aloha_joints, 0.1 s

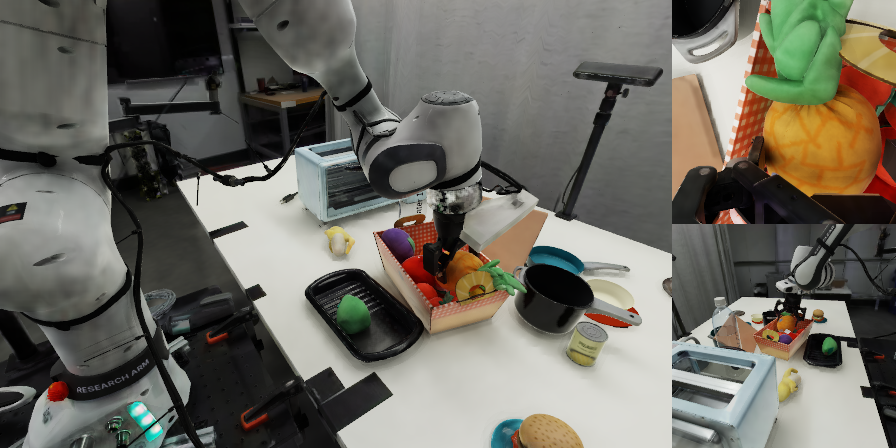R joints -2 16 -9 -132 17 162 -115, 574 -130 90, 25 -1 -97, -97 1 -25, 88. Camera 97 -456 503, 45 74 -49, 84 -54 -4
[-0.042, 0.281, -0.165, -2.301, 0.294, 2.827, -2.010, 0.99]

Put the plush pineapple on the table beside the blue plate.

[-0.060, 0.317, -0.143, -2.282, 0.327, 2.847, -2.040, 1.00]
